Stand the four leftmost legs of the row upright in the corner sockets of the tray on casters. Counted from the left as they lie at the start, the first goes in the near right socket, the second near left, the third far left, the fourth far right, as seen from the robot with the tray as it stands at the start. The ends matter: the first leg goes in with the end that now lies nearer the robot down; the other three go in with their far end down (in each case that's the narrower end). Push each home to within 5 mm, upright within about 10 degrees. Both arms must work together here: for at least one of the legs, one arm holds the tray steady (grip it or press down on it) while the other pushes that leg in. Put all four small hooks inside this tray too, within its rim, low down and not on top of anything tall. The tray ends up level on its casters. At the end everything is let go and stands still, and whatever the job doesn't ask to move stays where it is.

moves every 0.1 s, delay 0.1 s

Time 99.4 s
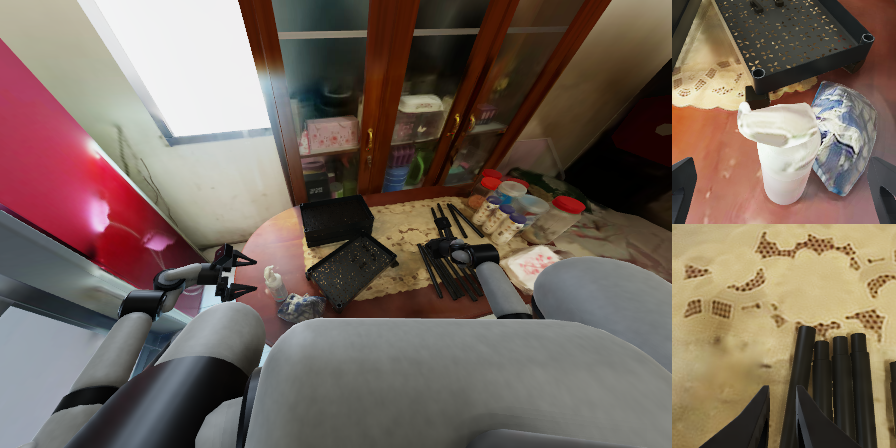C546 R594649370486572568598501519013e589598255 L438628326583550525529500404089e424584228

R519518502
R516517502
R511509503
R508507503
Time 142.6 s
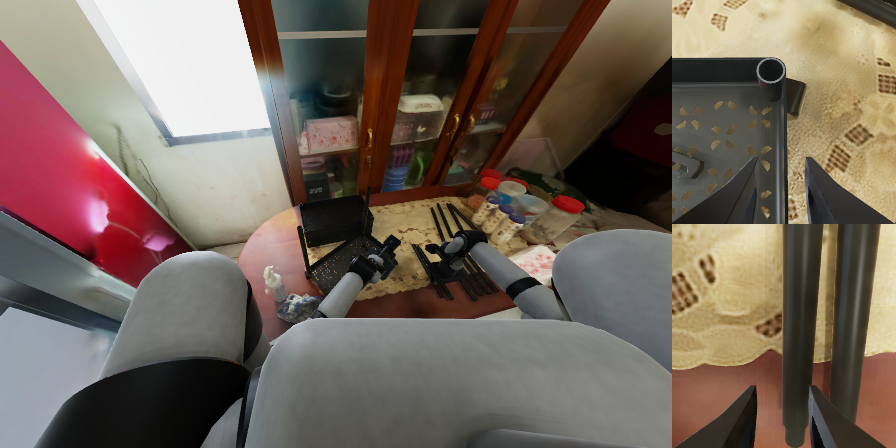C546 R593665337499600499599501515026e600583269 L548653352554571546565500424023e472604263

R502505502 L500504498499500500494
R501504503 L500502499500500500494
R501506502
R502506501 L500501498
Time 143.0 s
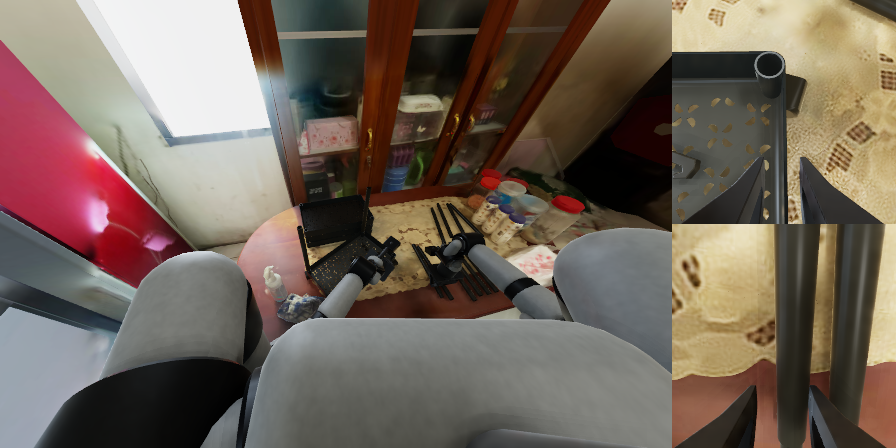C546 R593667337499600499599501515026e600583270 L548654352554571546565500424018e472604263

R502504502501499500494 L499501498499500500494
R501503502501499500494 L499502498499500500494
R502501502500500499489 L500501499499500500493
R504500501500501499493
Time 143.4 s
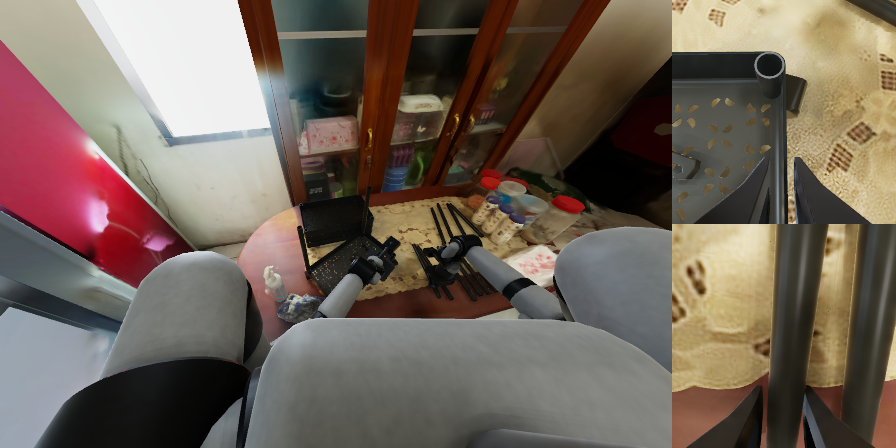C546 R593669337498600500599502516019e600583271 L548654352554571546565500424011e472604263

R503500501500500499483 L500500499499500500490
R503500501500500499485 L500500499500500500493
R503499501500500499486
R503500500500501499486
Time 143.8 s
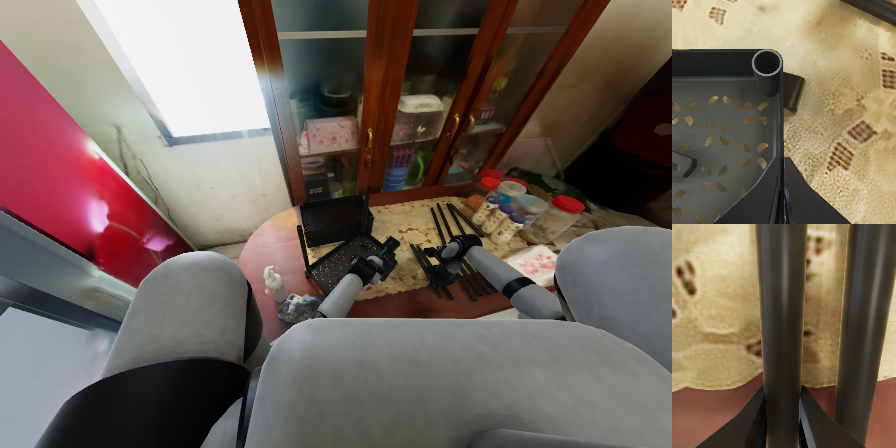C546 R593669337499600499599501516015e600582271 L547655352553571546565500424002e472604263

R502500500501501499486
R502500500
R501499501
hold
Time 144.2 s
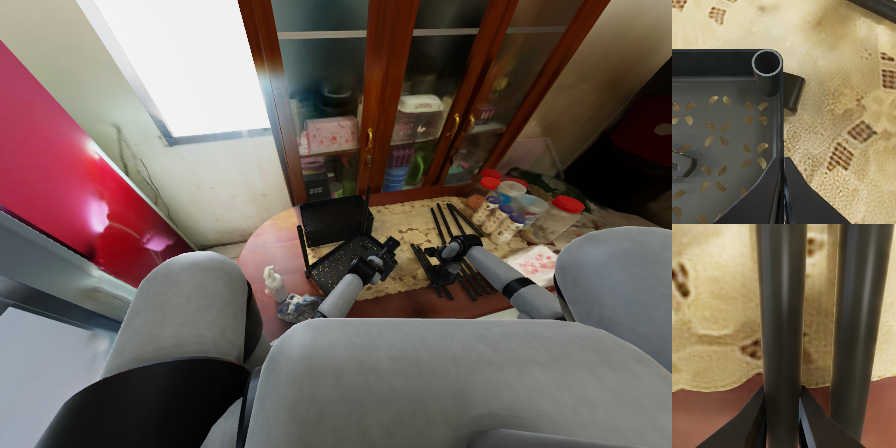C546 R594669338499600500599501515015e600583271 L548655352553571546565500424002e472604263

hold
hold
hold
hold
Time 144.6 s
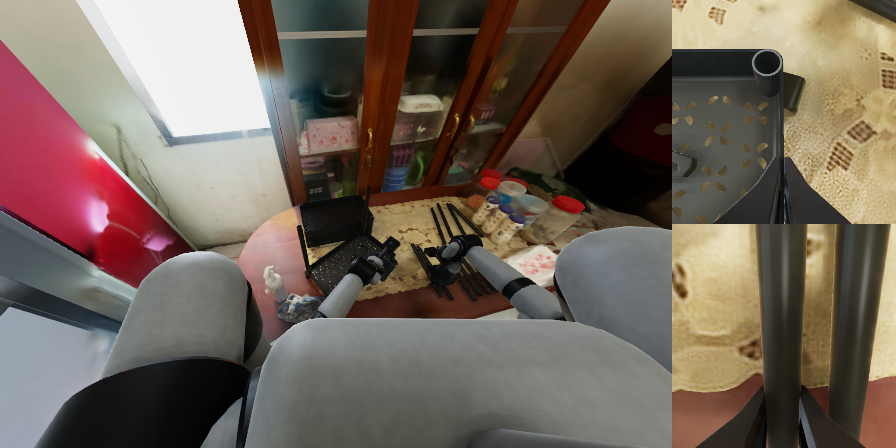C546 R594669338500600500599500515015e600583271 L548655352553571546565500424002e472604263

hold
R500493500
R500487500
R499471501501499501490
R501460500502499501490
R497462503510497503490
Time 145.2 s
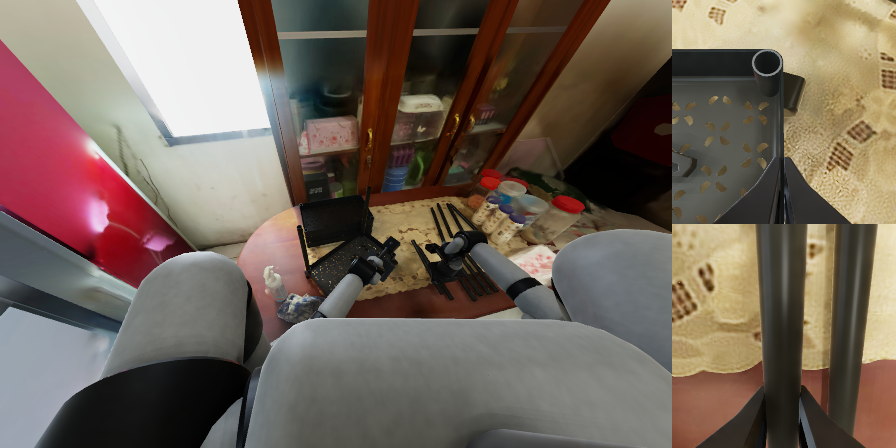C546 R593662339498600502599501515015e601583268 L548655352553571546565500424002e472604263

R493471503515495504490
R491483498516494505490
R491487500516494506490
R490487501517494506490
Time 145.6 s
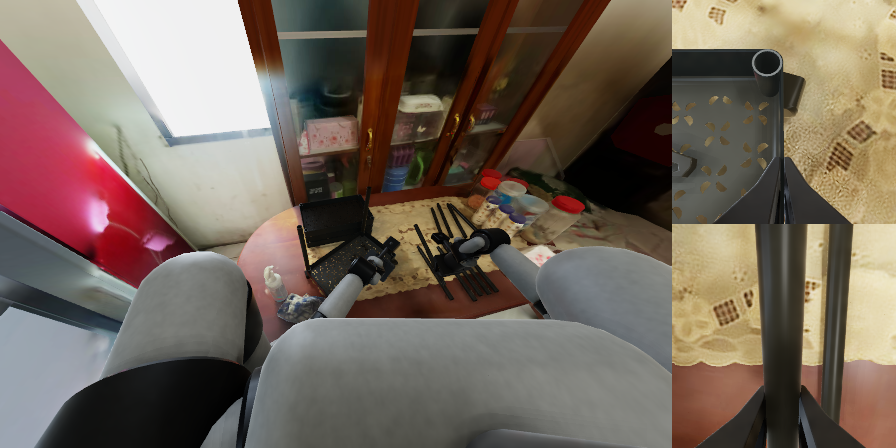C546 R591650342492597525598502522015e607582257 L548655352553571546565500424002e472604263

R489488501517494506490e506499466
R487489499516494507490e503501467
R488490499516494506490
R488489500517494506490
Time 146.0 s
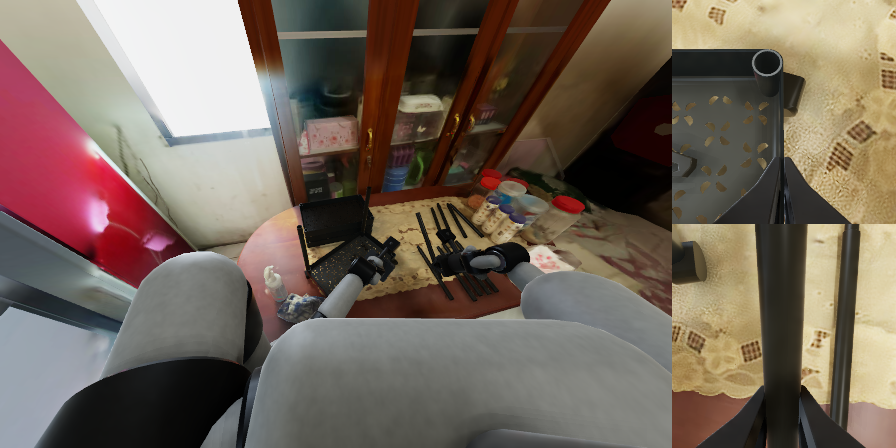C546 R587643345482586549596504529015e610581244 L548655352553571546565500424002e472604263

R488488501517494506490
R487490501516493506490
R486489502517493506490
R485489506517493507490
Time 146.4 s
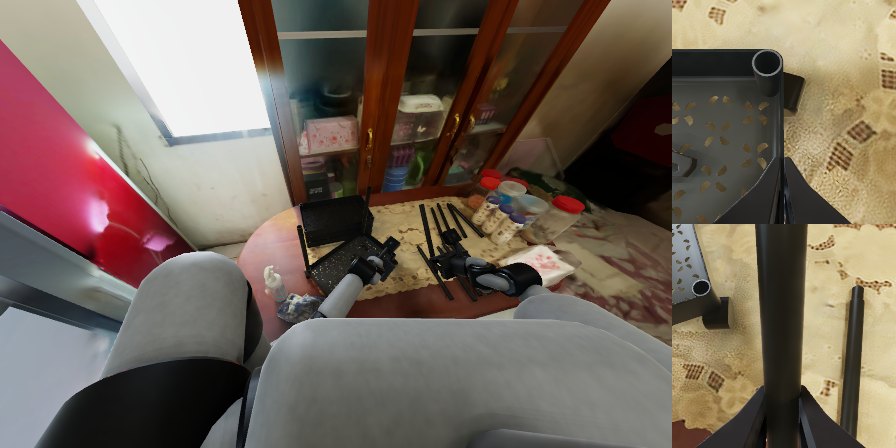C546 R583637347472568568593502537015e609581234 L548655352553571546565500424002e472604263

R483490508516493508490
R481494513515493509490
R481498516515493510490
R479497519515492510490
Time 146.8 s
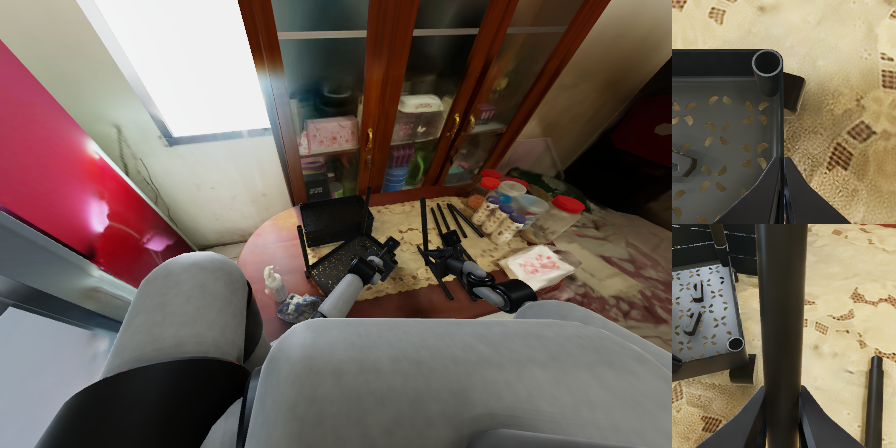C546 R576634351458546578589502546015e606584231 L548655352553571546565500424002e472604263

R480491523516492510490
R478491523516492510490
R478493522516492510490
R487494515510495506490
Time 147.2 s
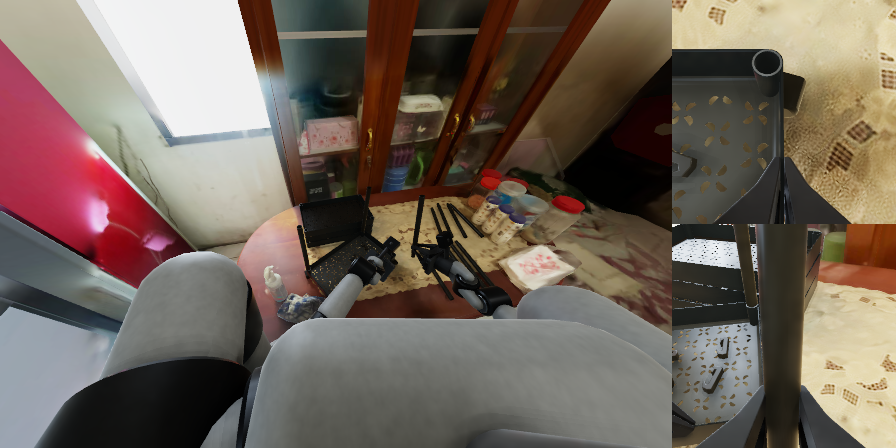C546 R567632359445522581583503556015e600591236 L548655352553571546565500424002e472604263

R487496512508495505490
R483497510509494505490
R480501509508495506490
R485499507506496504490
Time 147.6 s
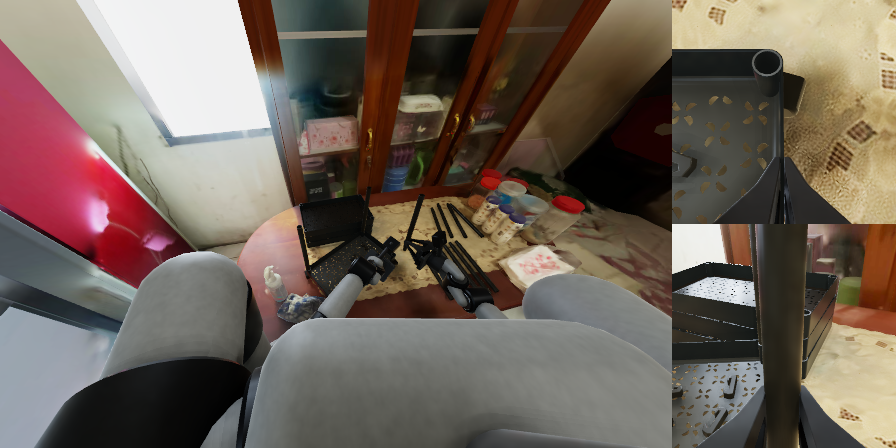C546 R562631363439506579579501561015e594595242 L548655352553571546565500424002e472604263

R490501503503497502490
R492502500
R491506498501498501490
R491507497
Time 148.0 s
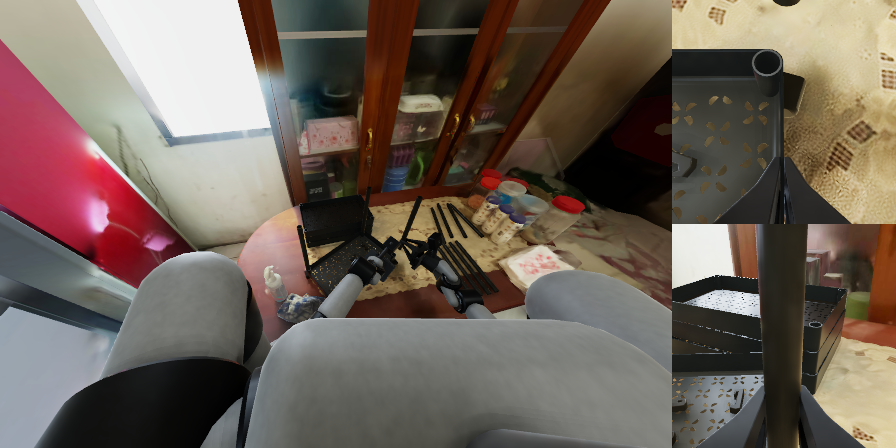C546 R559632364438501578578500562015e591598244 L548655352553571546565500424002e472604263

R492506498
R493502499
R495504498
R495505498
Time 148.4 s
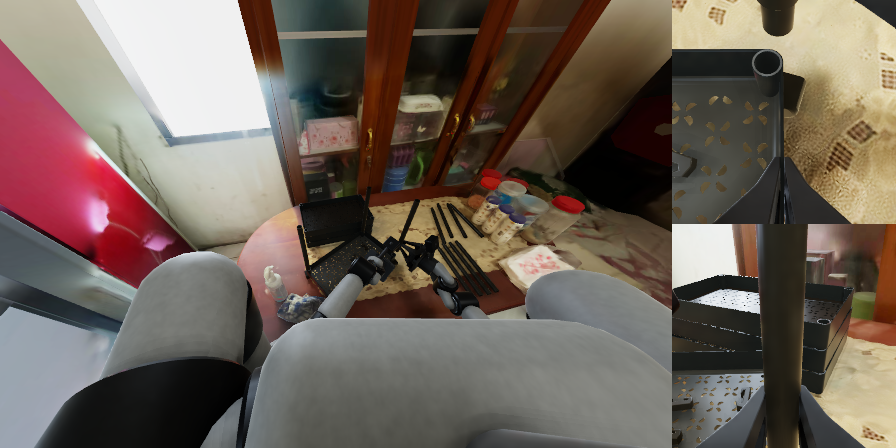C546 R557633363437500578578500563015e589599244 L548655352553571546565500424002e472604263

R496504498
R496503499
R498501500
R497501500
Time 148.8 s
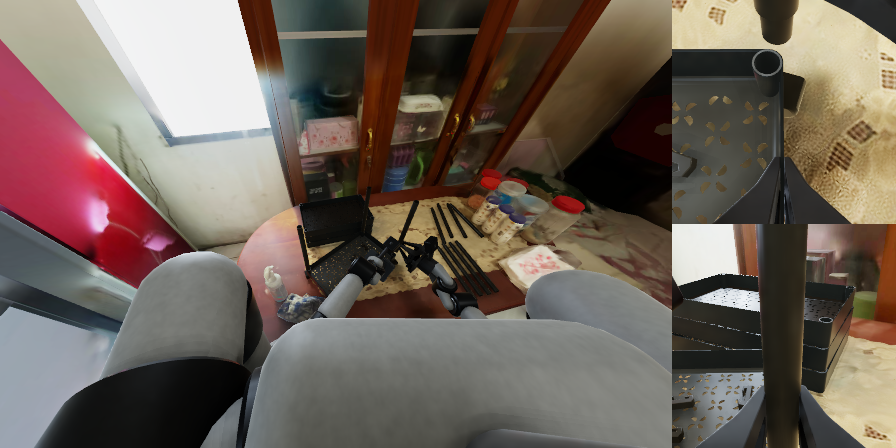C546 R557634363437500578578500563015e589599244 L548655352553571546565500424002e472604263

R497501500
R497501500
R498501499
hold
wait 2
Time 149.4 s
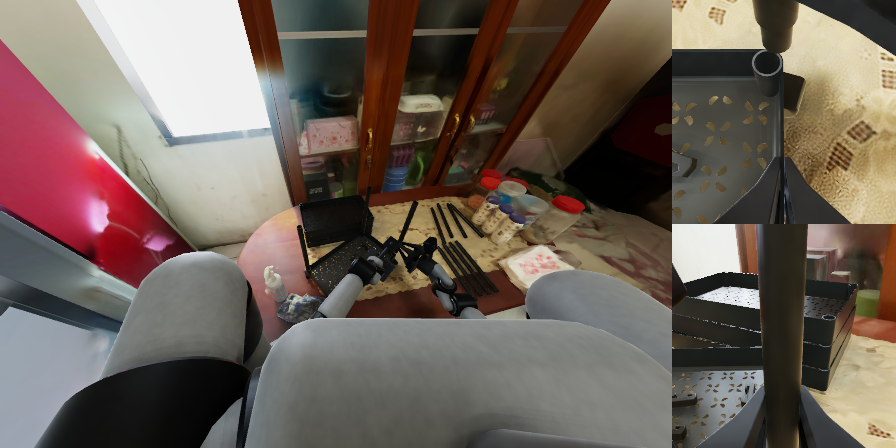C546 R556635363437500577577501563015e588599245 L548655352553571546565500424002e472604263

R498502502
R497504503
R497505503
R497504503
R499501502
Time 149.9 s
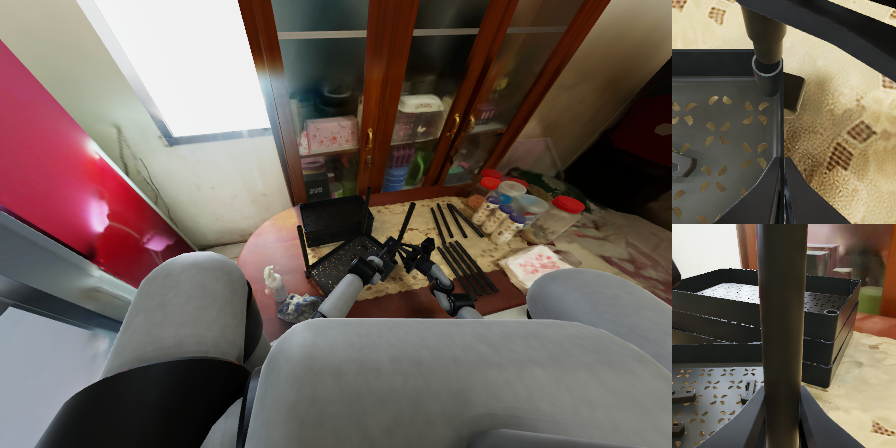C546 R555637363436501577577501564015e587600246 L548655352553571546565500424002e472604263

hold
R500498501
R500498501
R500498501
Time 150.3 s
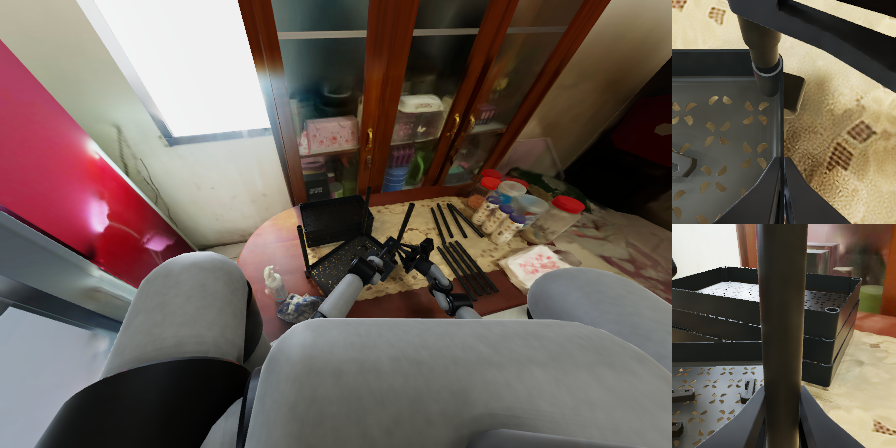C546 R555637364436501577577501564015e587600247 L548655352553571546565500424002e472604263

hold
hold
R500502499
R500505499
R500507498
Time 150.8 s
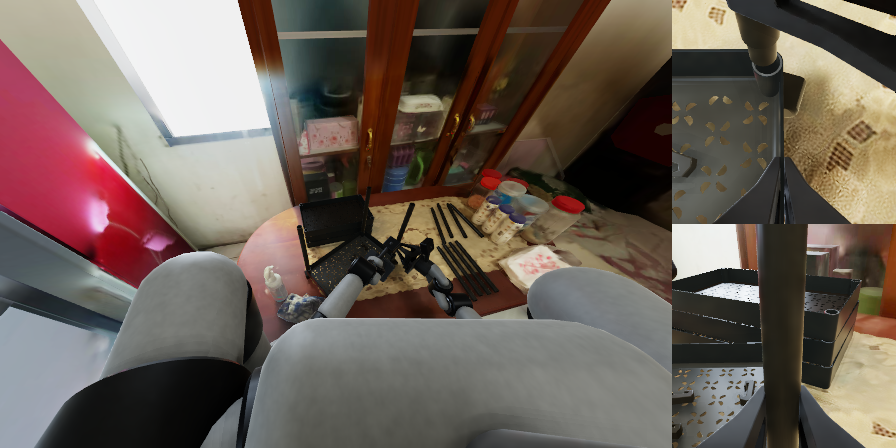C546 R555638364436500577577501564015e586600247 L548655352553571546565500424002e472604263

R500505500
R501504501
R501503502
R501503502
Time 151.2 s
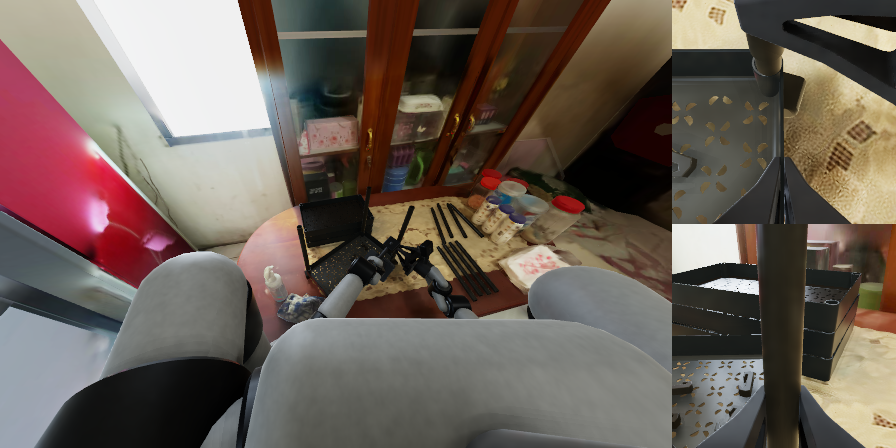C546 R555640364437500577577501563015e585601248 L548655352553571546565500424002e472604263

R500504502
R499506501
R499504500
R499505499
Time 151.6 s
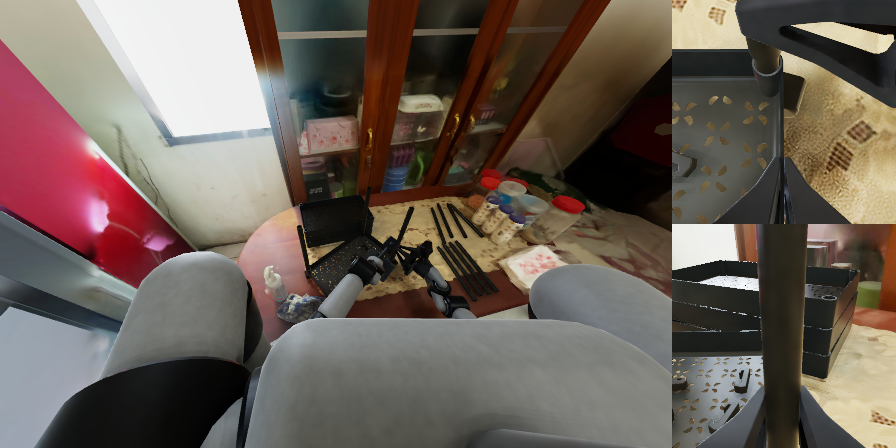C546 R556642364437500577577500563015e584601249 L548655352553571546565500424002e472604263

R499506499
R499506499
R498504500
R498503500
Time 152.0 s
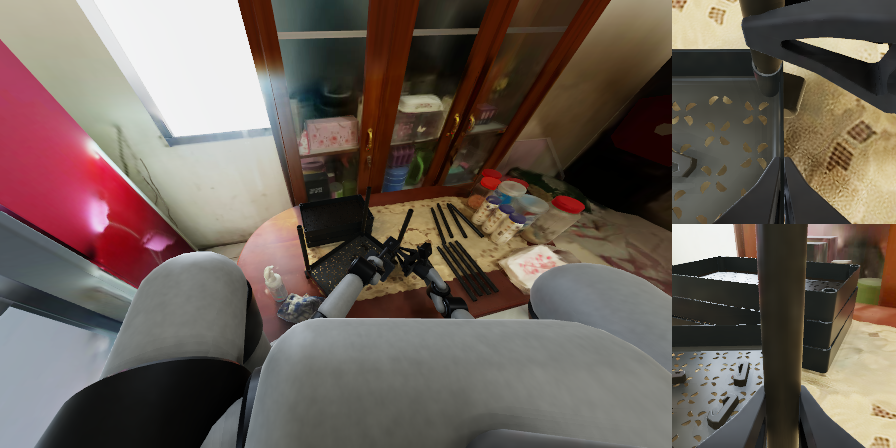C546 R556644364437500577577501563015e583601250 L548655352553571546565500424002e472604263

R499503499
R499503499
R499504499
R499504499
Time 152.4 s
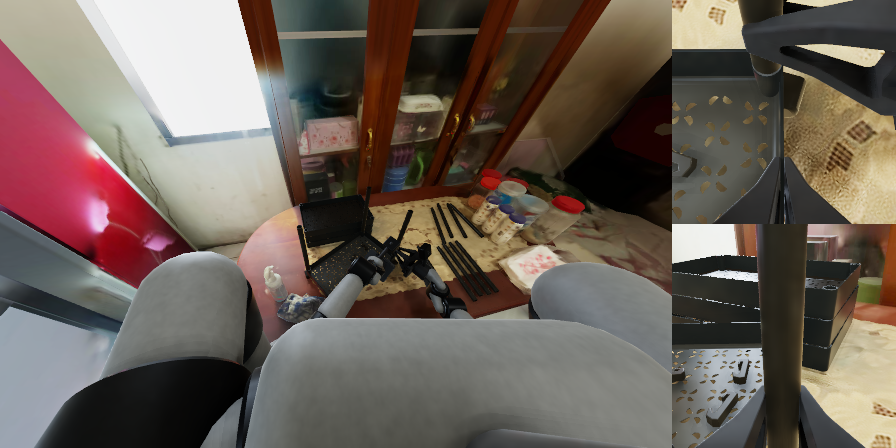C546 R556645364437500577577500563015e583602251 L548655352553571546565500424002e472604263

R499504499
R499504499
R499505499
R499505499
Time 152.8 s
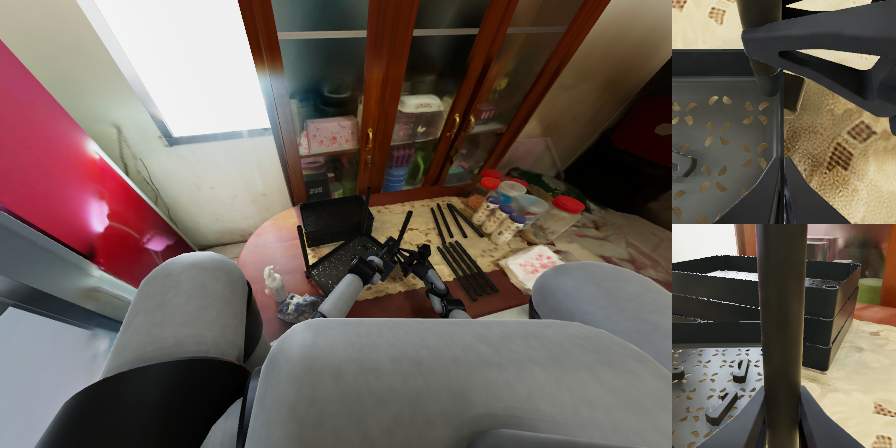C546 R556645364437499577577500563015e582602252 L548655352553571546565500424002e472604263

R500500500500500500490
R500500500
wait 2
L500499500500500500532
L500499500500500500532
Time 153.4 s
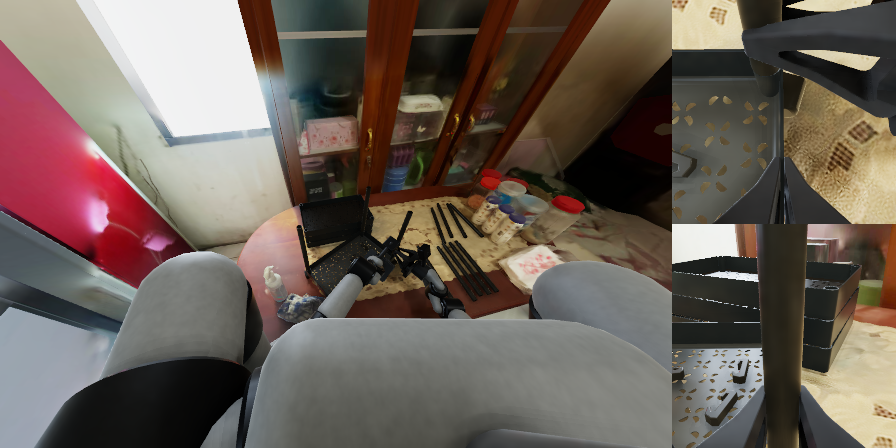C546 R555645364437499577577500563015e582602252 L547655352553571546565500424005e472604263

L500498500500500500525
L500497500500500500506
R500499500500500500524 L500497500
R500499500500500500524 L500495501
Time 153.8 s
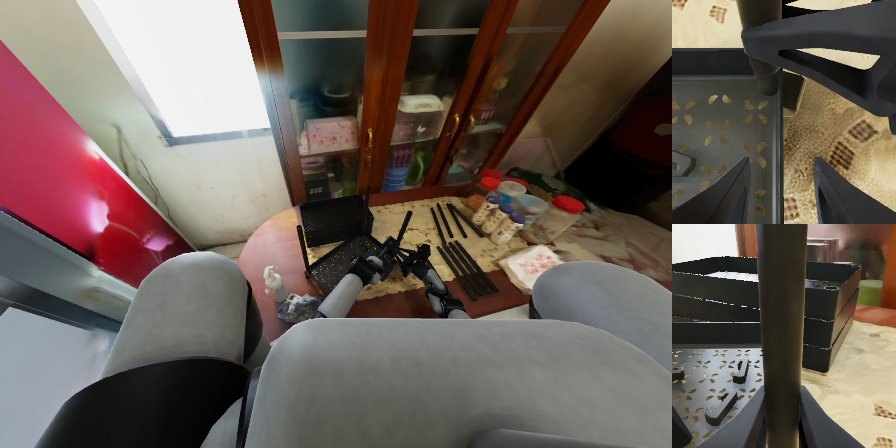C546 R555645365436499577577500564016e582602252 L547655352553571546565500424032e472604263

R506496493500500500520 L498491498
R513493487 L496488496
R527492486500500500490 L491484491500502499500
R536494489499500499490 L487483486500503498500
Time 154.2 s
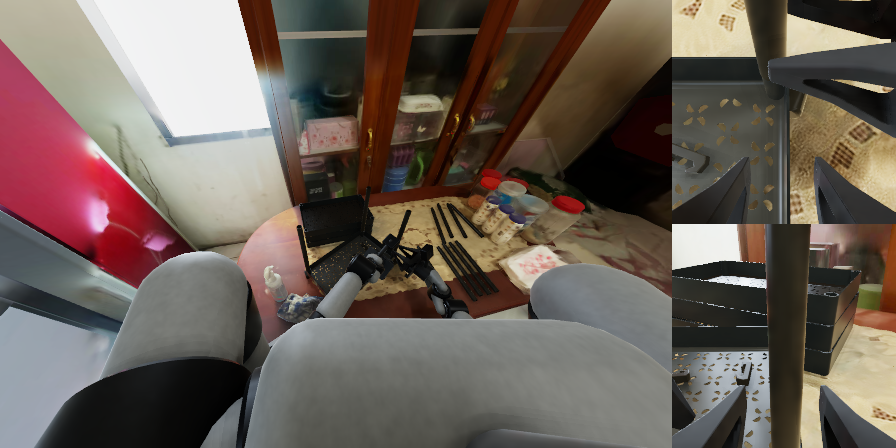C546 R558643362436498577577500564035e584601249 L546651352553571547566501425032e471604262

R530493494500500499494 L489487486500503498500
R527495506499501499500 L487489483500504498500
R528499515496502499500 L483486479500506498500
R534500521495504498500 L479484477501506497500
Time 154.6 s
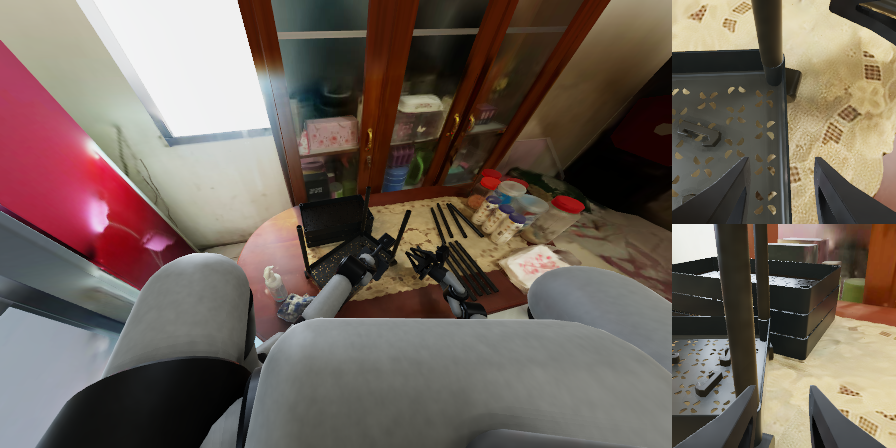C546 R569643361437501577577501563027e588599248 L541644347557568545562500422032e462604258

R526496517495505496500 L476487476501508497500
R517500508492506495500 L473490476502509496500
R513503503490507494500 L472489476502509496500
R512506500489507494500 L471492474502510495500
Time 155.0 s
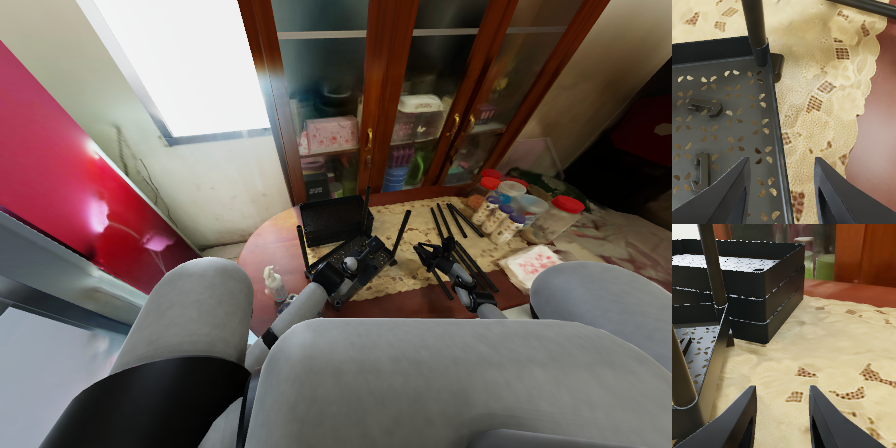C546 R577643367442512581582503558027e592596250 L531638340565564541554500416032e448601251

R511505499489507494500 L471494474502511494500
R510503499490507494500 L470498475501511495500e457474483
R511503499490507494500 L471498474501511494500e458471487
R511504500490507494500 L469496477502511494500
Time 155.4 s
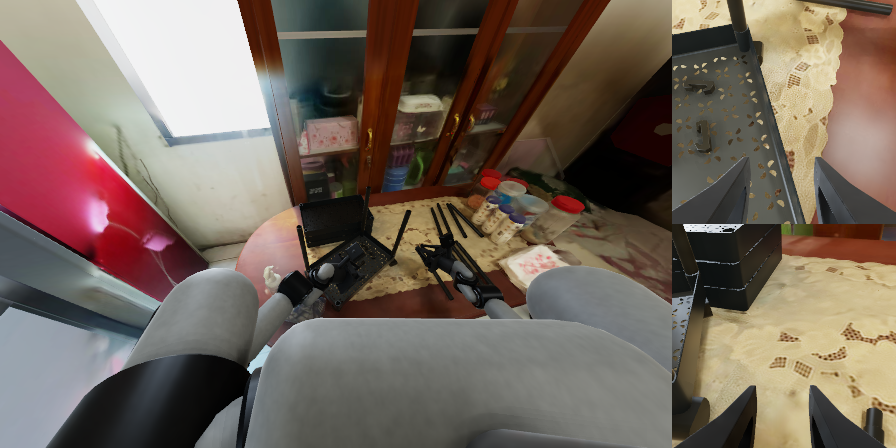C546 R581646367452529582587505549027e597593247 L519634332575556534542499409032e433594243

R510503500491508495500 L468498477501511495500
R509502500491508495500 L471496477500510494500
R509503500490507495500 L469494482501508495500e471467495
R510502500490507495500 L468494483500507496500e472465499
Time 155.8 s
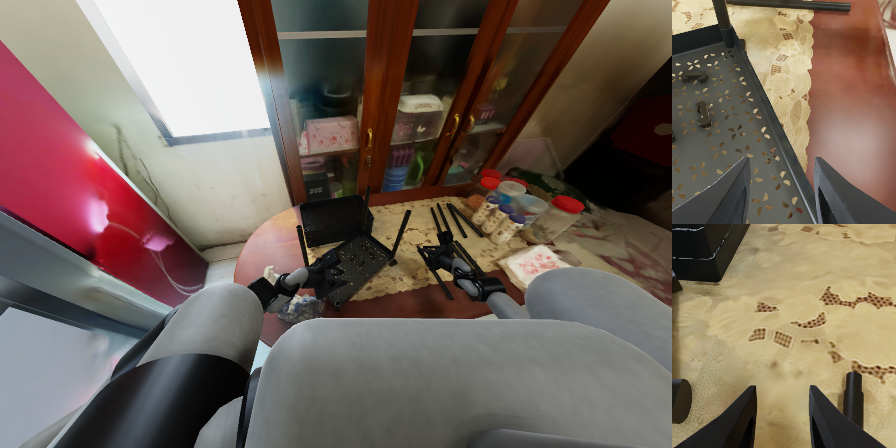C546 R584649366462545581592506539027e599591246 L506631326584548526530501404032e421583239

R509502501490507495500 L465495487499505497500
R508499503491506494500 L466494490499503497500
R507500503491506494500 L468494489499502497500
R509506503491507495500 L467494490499502497500e493482489
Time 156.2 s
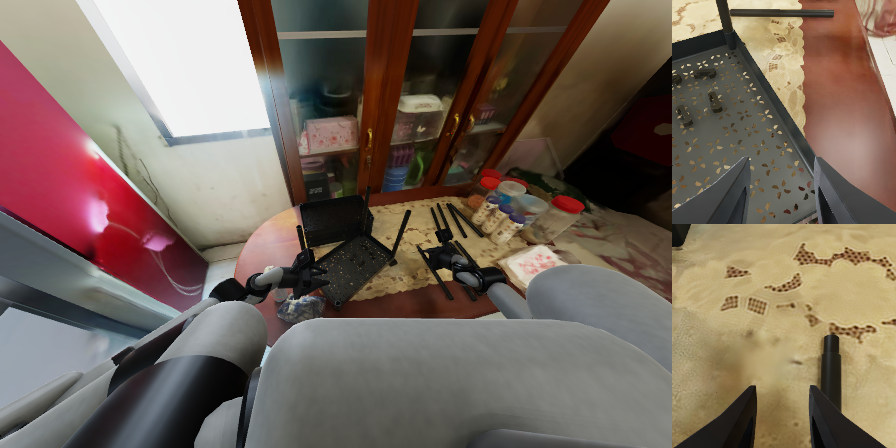C546 R588652366474560576595504530027e601590249 L491626324587543523525502403032e413572237

R510510505492507496500 L468494490498502496500e502496480
R512513505492507496500 L468495491498502497500
R511515504494504497500 L467493495499500495500
R510513506498502498500 L465493500500499495500e515517481
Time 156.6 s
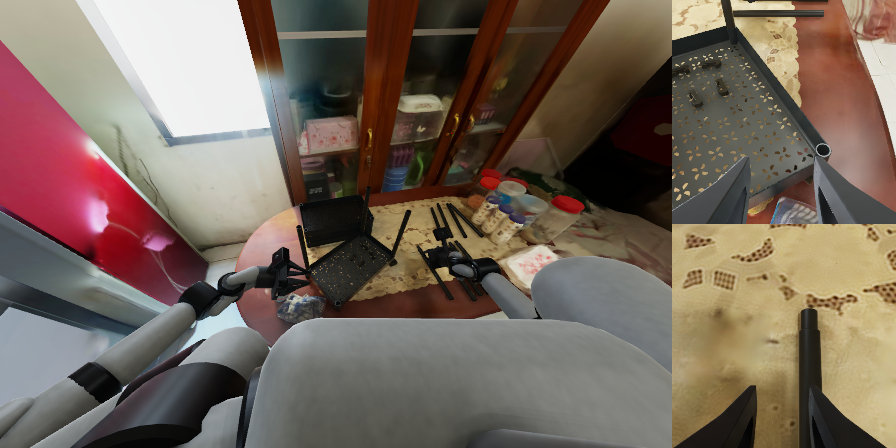C546 R591657367483570570598502522027e600590253 L478623322589540520522501402032e413570231

R509513505 L464492502500499495500e516519484
R504509504 L464491508502498495500
R501505503 L465493511502498495500
R501502503 L470492510502498495500e508512504
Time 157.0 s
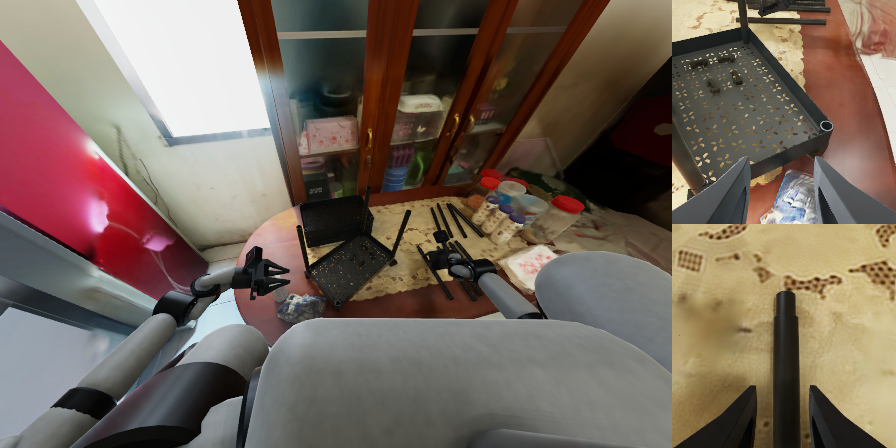C546 R595662368486571569598500520027e599590256 L464621323592534522524499403032e418576226

R501502502 L479494507501499496500e510514502
L484496506501499496500
L485498505501499498500
R498498501 L486496505
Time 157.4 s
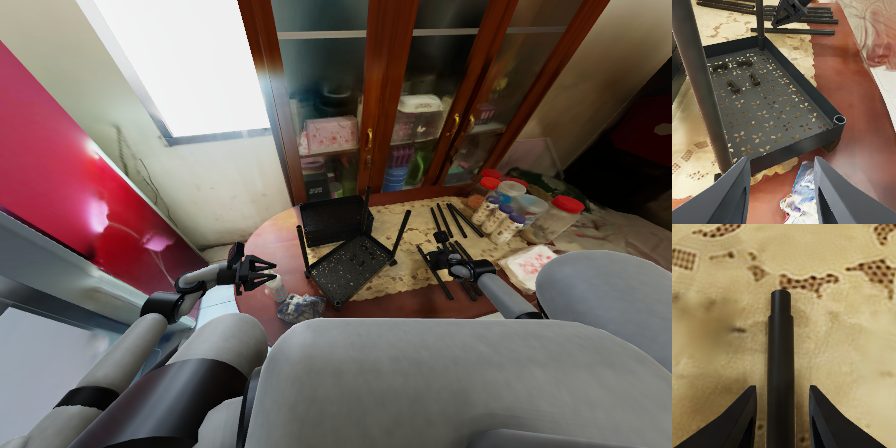C546 R596663368486571569598500520027e598590257 L455620325593529524526499403032e420579227

R498499501 L490496504501500498500
L492496504e504506503
L494497502501500498500e504506502
L493498503
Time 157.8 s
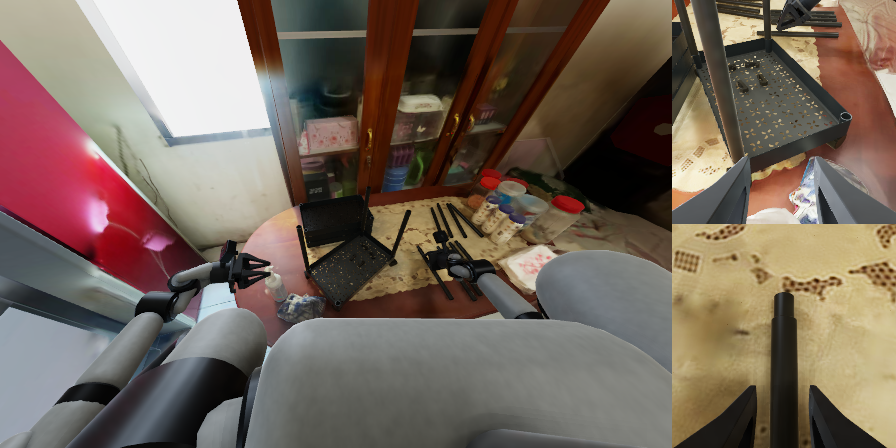C546 R595663368485571569598501520027e598590257 L451619327593527525526500403032e420580229

L492499502500499498500
L493497502
L496497502
L500498501
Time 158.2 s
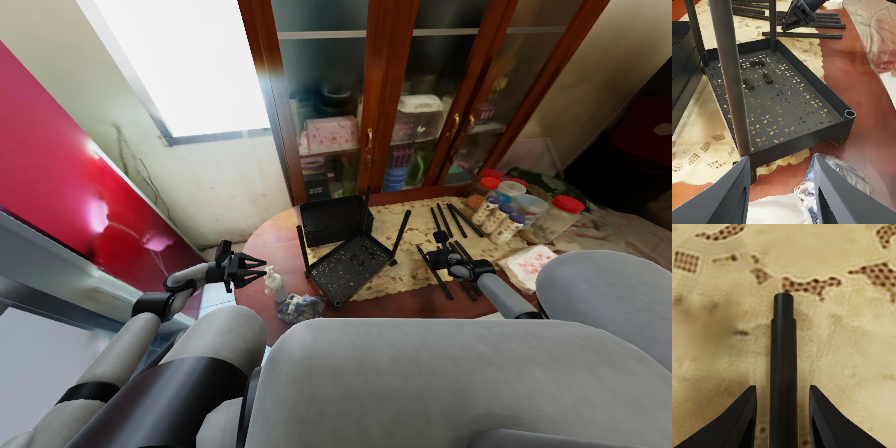C546 R595663368485571569598500520027e598590257 L448619328593526526527499404033e420580229

L501498500
L501498500
L501498500
L501498500
L500498500
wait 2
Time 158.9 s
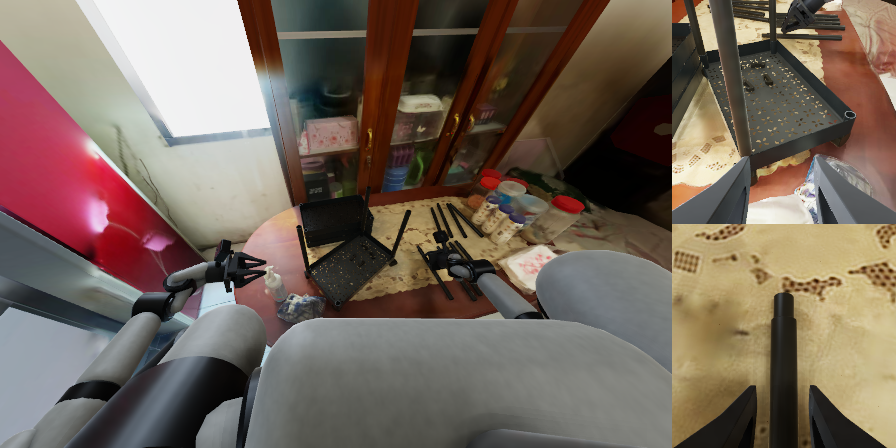C546 R595663368485571569598501520027e598590257 L448619328593525526527499404033e420581230

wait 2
R500503502
R500507503
R500506503
R500504502
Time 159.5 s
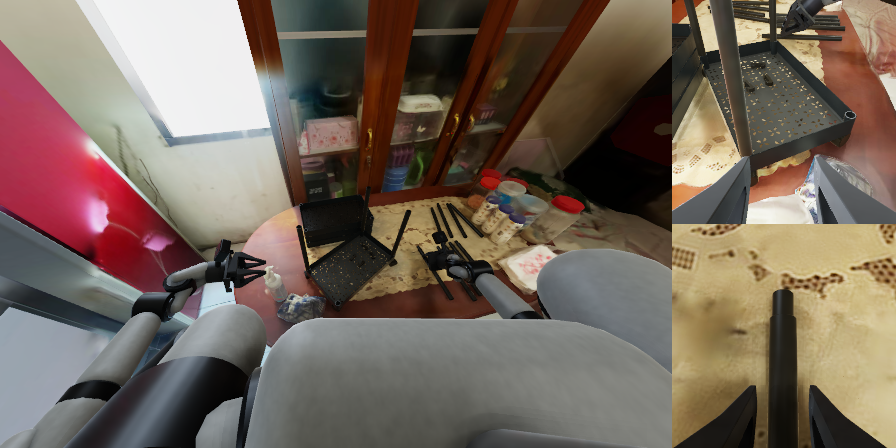C546 R595665369485571569598501520027e597591258 L448619328593525526527499404033e420581230

R500504502
R500506500
R500506500
R500504500500499500493
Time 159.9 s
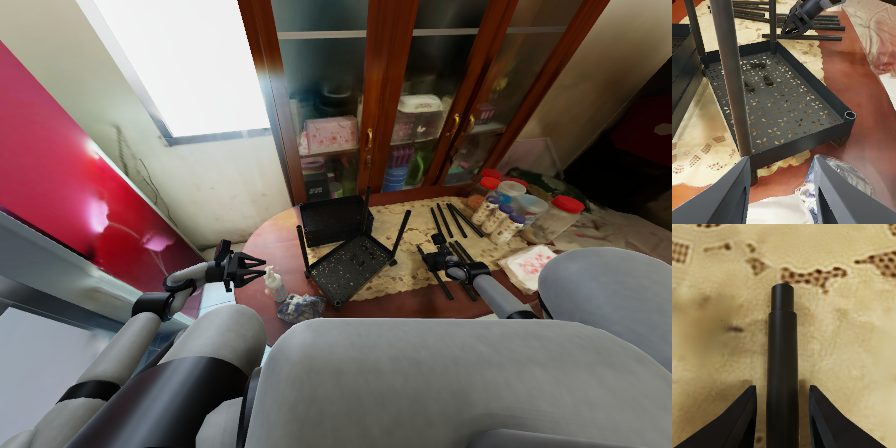C546 R595667369485571569598501520027e596591259 L448619328593525526527499404033e420581230

R501503501500500500493
R500502501500500500490
R500501500500500500494
R499501499499500500483
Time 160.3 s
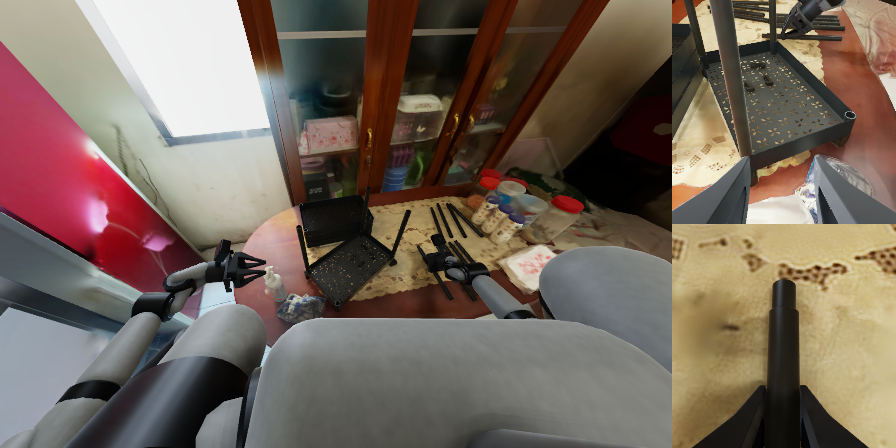C546 R595668369485571569598501520016e596592260 L448619328593525526527499404033e420581230

R499501499499500500484
R500500499500500500486
R501500499500500500486
R501500499500500499486
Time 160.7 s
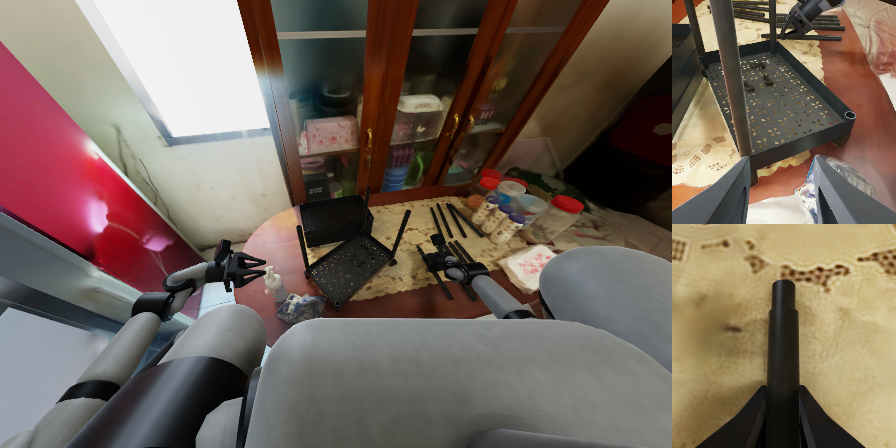C546 R595668370485571569598501521015e596592260 L448619328593525526527499404033e420581230

hold
hold
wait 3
R500493500
R500488500
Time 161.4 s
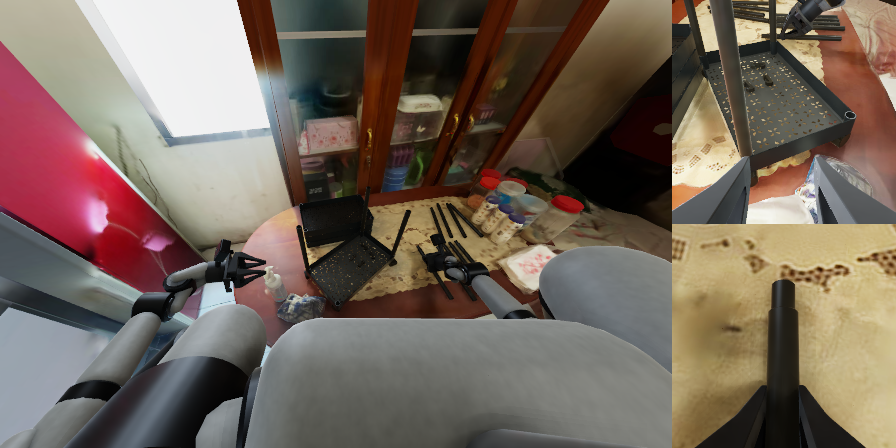C546 R595668370485571569598501521015e596591260 L448619328593525526527499404033e420581230

R501474500500498499490
R504465498500497498490
R506463497502491494490
R505468494503485491490
